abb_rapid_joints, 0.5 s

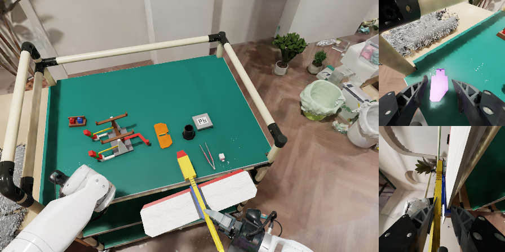R joints -114 -57 74 -98 98 21 27, 366 -92 53, 71 71 -3, 4 -9 -100, 33. L joints 36 -54 -15 -76 -116 -9 79, 534 304 15, 39 49 -78, 78 -62 0, 52. Camera 183 14 767, 56 -15 -82, -24 -97 1
T_ROB_R: MoveAbsJ [-113.6,-56.5,74.3,-97.8,97.7,20.7,26.5], vmax, fine, tool0;
T_ROB_R: g_MoveTo 33.0;
T_ROB_L: MoveAbsJ [36.2,-53.7,-14.8,-75.6,-115.9,-9.5,79.0], vmax, fine, tool0;
T_ROB_L: g_MoveTo 52.3;

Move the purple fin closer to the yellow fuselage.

T_ROB_R: g_MoveTo 0.0;
T_ROB_L: MoveAbsJ [35.1,-53.7,-12.6,-75.0,-117.4,-10.3,78.1], vmax, fine, tool0;
T_ROB_L: g_MoveTo 0.0;
